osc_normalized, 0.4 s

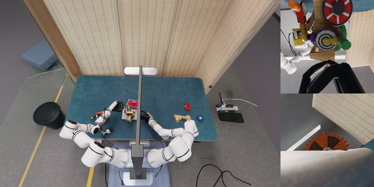R 403 -9 142, 57 66 49, 69 -7 -72, 19, tips -23 98 118, -42 114 145, -35 73 84, -48 74 69, -61 80 56. L 416 120 193, -7 -99 8, 100 -6 5, 0, tips 21 96 104, 51 105 132, 44 73 82, 57 75 69, 70 80 55. Camera -156 -2 1303, 54 -1 -84, -1 -100 1

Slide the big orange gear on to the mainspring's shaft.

[-0.004, 0.015, -0.001, 0.000, 0.000, 0.002, 1.00, 0.000, 0.000, 0.000, 0.000, 0.000, 0.000, 0.000, 0.000, 0.000, 0.000, 0.000, 0.000, 0.000, 0.000, 0.000, 0.000, -0.016, 0.000, 0.004, 0.001, 0.002, 1.00, 0.000, 0.000, 0.000, 0.000, 0.000, 0.000, 0.000, 0.000, 0.000, 0.000, 0.000, 0.000, 0.000, 0.000, 0.000]
